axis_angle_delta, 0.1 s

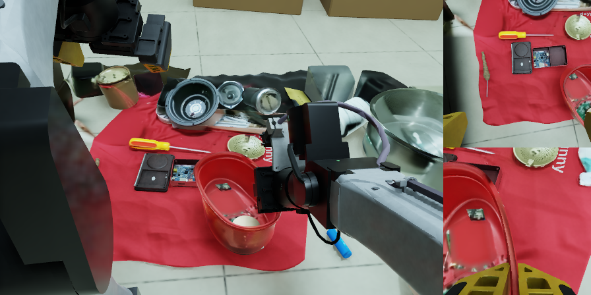R 271 -53 109, 63 25 -73, 27 -96 -9, 4. L 276 174 326, 50 1 -87, -1 -100 -2, 94. Camera -142 7 551, 75 4 -66, 8 -100 3

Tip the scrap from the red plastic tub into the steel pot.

right position: 0.4 0.4 6.5; rotation: 0.42 -0.91 0.01 2.8; gripper: 0.0
left position: 0.0 0.0 0.0
